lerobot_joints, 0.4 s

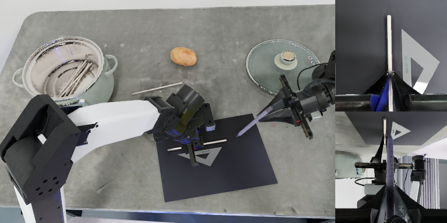R joints -2 118 87 -88 -60 56, 318 -162 138, -22 88 -42, -97 -23 1, 9. L joints -43 113 70 -26 12 33, 293 -14 17, 8 -40 -91, -98 -22 1, 3. Camera -3 6 720, 49 9 -87, 7 -100 -7
{"right_j1.pos": -2.1, "right_j2.pos": 117.6, "right_j3.pos": 87.0, "right_j4.pos": -88.0, "right_j5.pos": -60.4, "right_j6.pos": 56.5, "right_grip.pos": 10, "left_j1.pos": -42.7, "left_j2.pos": 113.1, "left_j3.pos": 69.8, "left_j4.pos": -25.9, "left_j5.pos": 12.0, "left_j6.pos": 33.0, "left_grip.pos": 4}

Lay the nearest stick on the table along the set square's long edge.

{"right_j1.pos": -2.1, "right_j2.pos": 117.6, "right_j3.pos": 87.0, "right_j4.pos": -88.0, "right_j5.pos": -60.4, "right_j6.pos": 56.5, "right_grip.pos": 0, "left_j1.pos": -42.7, "left_j2.pos": 112.8, "left_j3.pos": 69.7, "left_j4.pos": -26.0, "left_j5.pos": 12.0, "left_j6.pos": 32.9, "left_grip.pos": 16}
